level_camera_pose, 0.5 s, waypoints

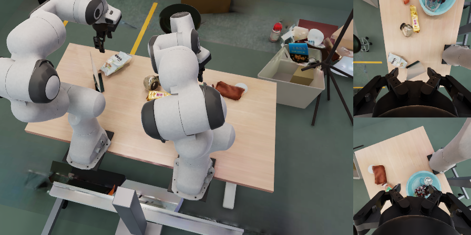R 78 1058 806, 20 94 -27, -61 -9 -79, 85. L -313 994 994, -1 100 1, -25 1 -97, 85. Camera 1303, 0 85 52, 100 0 0
R520764451520594473439491421085 L422748498499600501475501403085

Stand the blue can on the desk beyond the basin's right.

R504775445531585458423497436085
